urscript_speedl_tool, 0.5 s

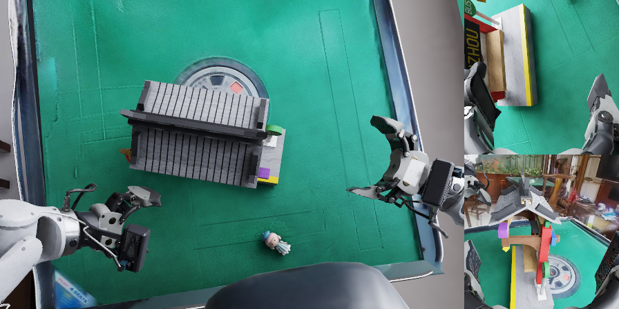R 206 815 148, -92 -22 32, 35 -13 93, 120. L -146 916 38, 75 65 13, -22 42 -88, 94. Camera 1147, 0 98 17, 100 0 0

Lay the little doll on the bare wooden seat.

speedl(in_tool([-0.034, 0.006, -0.029, -0.03, 0.24, 0.05]), a=5) # right
rq_move(1) # right
speedl(in_tool([0.075, 0.024, 0.171, -0.78, -0.45, 0.86]), a=5) # left
rq_move(60) # left
